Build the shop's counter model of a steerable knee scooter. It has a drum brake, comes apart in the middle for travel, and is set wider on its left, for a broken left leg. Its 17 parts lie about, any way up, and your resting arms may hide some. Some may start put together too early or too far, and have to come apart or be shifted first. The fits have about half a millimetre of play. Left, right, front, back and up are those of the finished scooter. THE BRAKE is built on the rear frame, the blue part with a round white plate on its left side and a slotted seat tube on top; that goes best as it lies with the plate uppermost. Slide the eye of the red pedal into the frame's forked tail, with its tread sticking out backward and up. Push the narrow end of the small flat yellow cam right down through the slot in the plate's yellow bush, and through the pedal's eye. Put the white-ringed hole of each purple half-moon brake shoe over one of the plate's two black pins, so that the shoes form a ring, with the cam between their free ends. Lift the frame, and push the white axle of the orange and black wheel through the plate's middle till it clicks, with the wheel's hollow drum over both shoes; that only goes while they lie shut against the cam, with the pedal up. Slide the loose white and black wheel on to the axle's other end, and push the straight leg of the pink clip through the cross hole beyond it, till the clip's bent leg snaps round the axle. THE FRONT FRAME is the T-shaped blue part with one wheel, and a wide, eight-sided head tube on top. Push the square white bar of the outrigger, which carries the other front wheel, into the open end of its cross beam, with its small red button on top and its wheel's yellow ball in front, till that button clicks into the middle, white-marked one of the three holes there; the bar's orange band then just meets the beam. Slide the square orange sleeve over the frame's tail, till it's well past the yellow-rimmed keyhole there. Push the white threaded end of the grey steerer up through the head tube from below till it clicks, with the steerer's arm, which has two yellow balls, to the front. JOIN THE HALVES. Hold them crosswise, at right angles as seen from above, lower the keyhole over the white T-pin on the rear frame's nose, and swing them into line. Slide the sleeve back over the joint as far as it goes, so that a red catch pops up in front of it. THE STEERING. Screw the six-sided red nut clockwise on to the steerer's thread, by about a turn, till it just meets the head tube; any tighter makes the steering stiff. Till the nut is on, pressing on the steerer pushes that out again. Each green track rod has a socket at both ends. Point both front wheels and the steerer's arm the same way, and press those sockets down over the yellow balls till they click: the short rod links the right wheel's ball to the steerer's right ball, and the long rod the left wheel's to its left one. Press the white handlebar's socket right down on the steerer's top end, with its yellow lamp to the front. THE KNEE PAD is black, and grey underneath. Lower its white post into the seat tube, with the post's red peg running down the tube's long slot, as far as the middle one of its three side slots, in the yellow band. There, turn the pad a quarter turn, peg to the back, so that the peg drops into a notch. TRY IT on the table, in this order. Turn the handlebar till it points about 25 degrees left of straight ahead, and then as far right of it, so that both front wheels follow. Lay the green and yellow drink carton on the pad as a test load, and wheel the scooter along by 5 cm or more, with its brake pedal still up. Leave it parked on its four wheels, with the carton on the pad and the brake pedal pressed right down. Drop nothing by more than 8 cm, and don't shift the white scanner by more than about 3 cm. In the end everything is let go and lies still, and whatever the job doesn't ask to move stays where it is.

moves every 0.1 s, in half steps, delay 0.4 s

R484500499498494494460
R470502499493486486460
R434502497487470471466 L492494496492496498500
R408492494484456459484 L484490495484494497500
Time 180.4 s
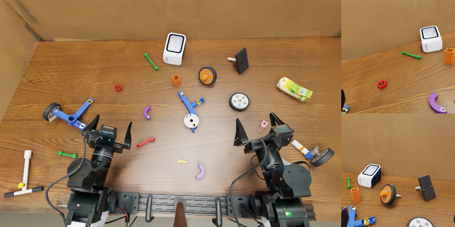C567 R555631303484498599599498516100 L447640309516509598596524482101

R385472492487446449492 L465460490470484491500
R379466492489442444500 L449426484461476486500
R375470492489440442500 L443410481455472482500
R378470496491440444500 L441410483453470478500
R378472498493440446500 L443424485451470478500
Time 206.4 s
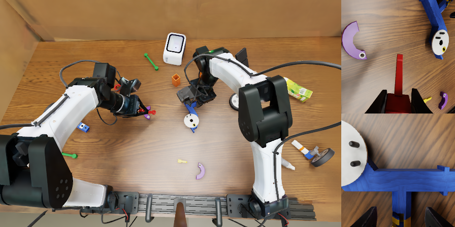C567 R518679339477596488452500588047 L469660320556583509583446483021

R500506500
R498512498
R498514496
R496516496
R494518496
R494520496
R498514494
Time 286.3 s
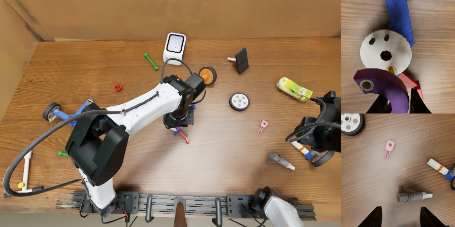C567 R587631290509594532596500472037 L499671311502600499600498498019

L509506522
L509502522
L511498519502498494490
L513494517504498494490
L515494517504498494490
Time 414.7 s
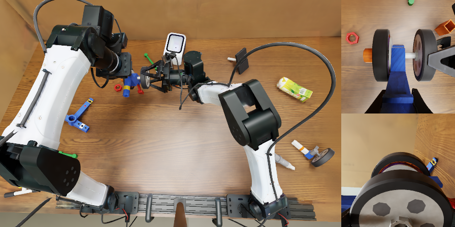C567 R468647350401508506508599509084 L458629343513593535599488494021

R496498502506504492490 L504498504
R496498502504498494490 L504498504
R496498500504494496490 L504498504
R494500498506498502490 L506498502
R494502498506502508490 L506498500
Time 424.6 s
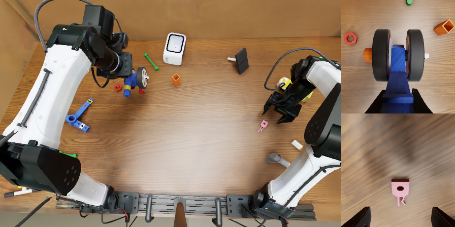C567 R589674317484597480580501439058 L458629344513593535599488493021

R500498504
R500498504
R500498504
R500498504
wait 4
R498510500500498500490
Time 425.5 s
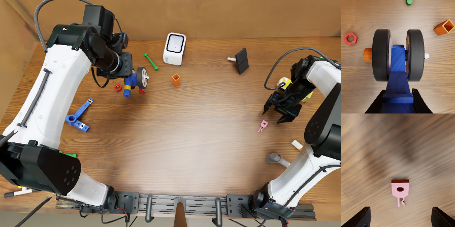C567 R589674318484597480579501439058 L458629344513593535599488493021

R496516498500498500490
R496520494498498500495
R493520488
R491524482
R489526479494498500500
R487528475492498502500
R489524477492498502500
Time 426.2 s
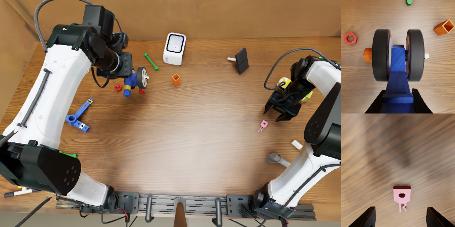C567 R590676320485597482579501439049 L458629344513593535599488493021

R491518478494498502500
R491514480494498502500
R491512480494498502500
R489510481494498502500
R489510481494498502500
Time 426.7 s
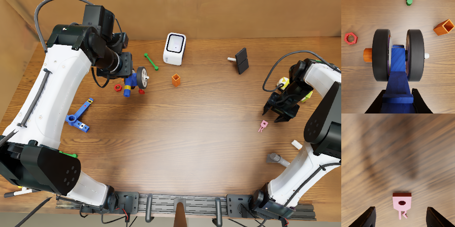C567 R590678319485597482579502439049 L458629344513593535599488493021

R493506484
R496502492
R498500496
hold
hold
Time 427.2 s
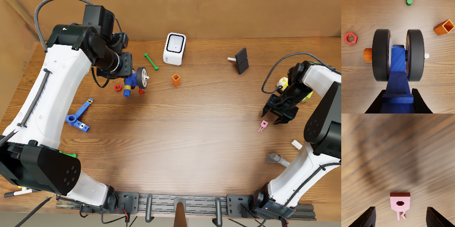C567 R589680317484597480579501439049 L458629344513593535599488493021

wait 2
R498506500
R498510498
R498512496
R496514498
R496516498
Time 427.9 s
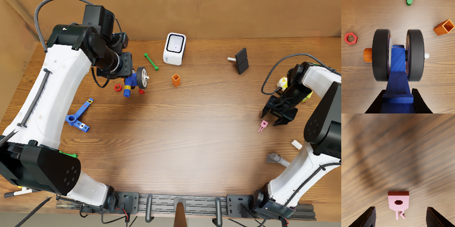C567 R589680317484597480579501439049 L458629344513593535599488493021

R496518496
R496514494
R496510496
R498506498
R498506498
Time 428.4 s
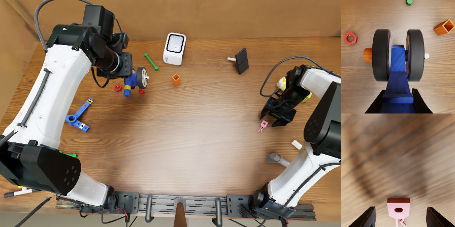C567 R589683316484597481579501439049 L458629344513593535599488493021

R498506498
R498506498
R498506498
R498504500
hold
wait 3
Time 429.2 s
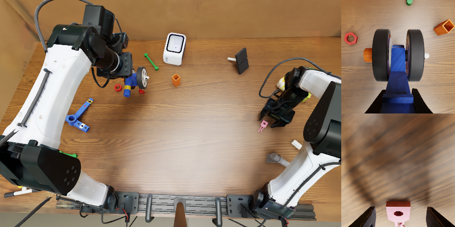C567 R588684316484597480580501439049 L458629344513593535599488493021

R500500502500500498460
R500500500500500498460
R502500500500500500480
R502500500500500500485
R502500500500500500485
R502500500500500500485
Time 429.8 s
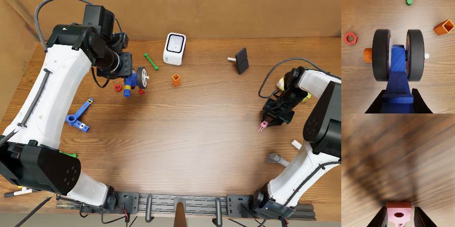C567 R588684316484597480580501440021 L458629344513593535599488493021

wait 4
R498486500502498498490
R496472500
R476450495512482495490
R456428494522468493490
R430416491537448488490
R415418490547434486490
R407426480547428486490
R405432475543426486490
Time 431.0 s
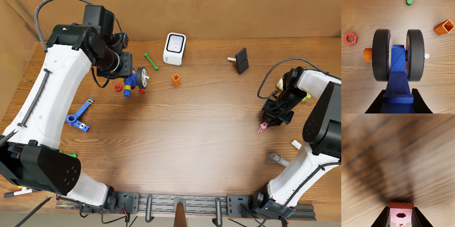C567 R584681313486597479583500445021 L458629344513593535599488493021

R407436474543426486490
R409438476545426484490
R409438476545426484490
R409440476545426484490
R411442476545428484490 L509502488498504498490
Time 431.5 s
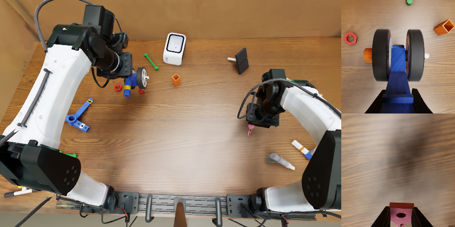C567 R564668310498600508599503490021 L458629344513593535599488493021

R411442474545428482490 L521504477498510494490
R411442474545428482490 L548508450491522488490
R413442476545430482490 L574512422487534481490
R415442476547432482490 L597504399487544475490
R415442476547432482490 L605494387486550469490
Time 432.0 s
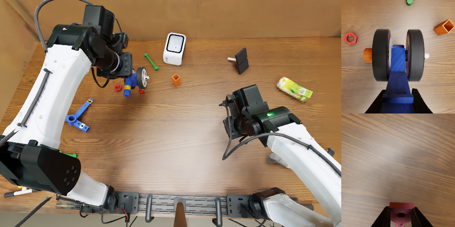C567 R543657305495593537591489540021 L458629343513593535599488493021

R415442476547430482490 L606492383486552467490
R415444476547430480490 L606498383484552467490
R415444474549430480490 L603502385482550467490
R415444472549430480490 L599502387482548467490
R429452477545434480490 L578496406485538471490
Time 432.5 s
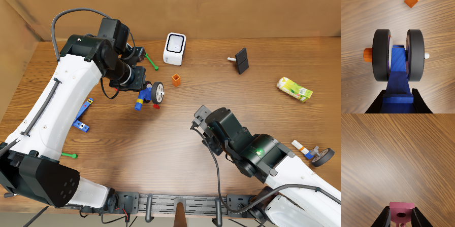C567 R521645300477579557559465572021 L474633328530593520593476472021

R439460483543438482490 L558492425489530475490
R468476492531454484490 L536488450493518480490
R488494491521466487490 L520488465497512486490
R496500490510478492490 L513488473499508488490
R498496490506486498490 L509488476500506490490
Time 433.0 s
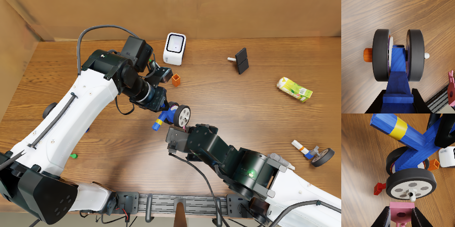C567 R503635296456563564521438575021 L490635312546589500578460453021

R498490492504492502490 L509488476500506490490
R498490492502494504490 L509488476498506490490
R500490494500496506490 L509490480498506492490
R500492494500496506490 L507494488498504494490
R498496496 L504500492
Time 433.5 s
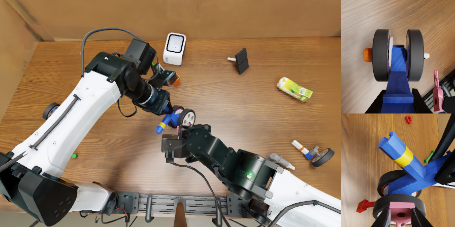C567 R501636296453561563506430572021 L492635310548588498576457451021

L500502496
hold
hold
hold
R502502504496504500490
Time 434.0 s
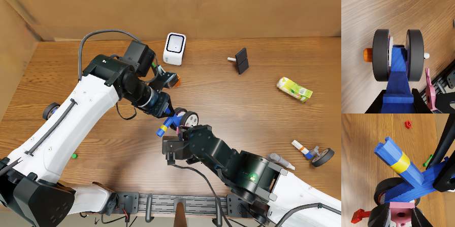C567 R501635295449560562505430571021 L493634308552585496573454449021

R502506504494504500490
R504508506492504502490
R506510508492504502490
R506510506494502502490
R504510504
R504510502
R502506500
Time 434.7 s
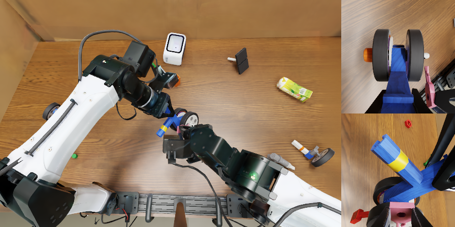C567 R501635296450560562507431572021 L493634308552585496573454449021

hold
hold
hold
hold
R502502502
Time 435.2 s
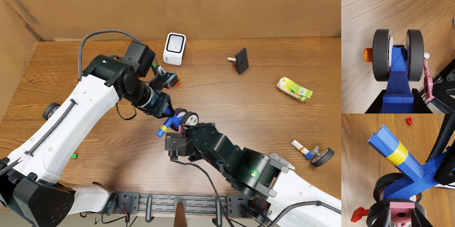C567 R502636297450561561508433574021 L493634308552585496573454449021

R504502502
R504504504
R504504504
R506504504
R506504502
R506504502
R504502502
R504502504
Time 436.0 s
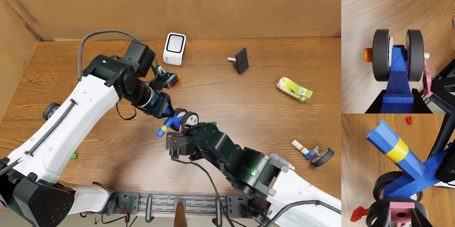C567 R503637297450561561508433574021 L493634308552585496573454449021

R506502504
R504502504
R504500502
hold
hold
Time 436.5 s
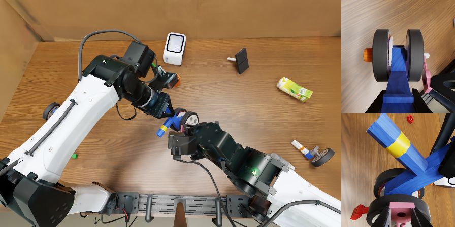C567 R504638298449561561508434574021 L493634308552586496573454449021

R506502504502502498490 L500498498
R510508506502504496490 L500496498
R514512507502506494490 L500494496
R518516509500506492490 L500494494
R521518511500508492490 L500492494
R525522511500510490490 L500490492
R529526515502510490490 L500492492
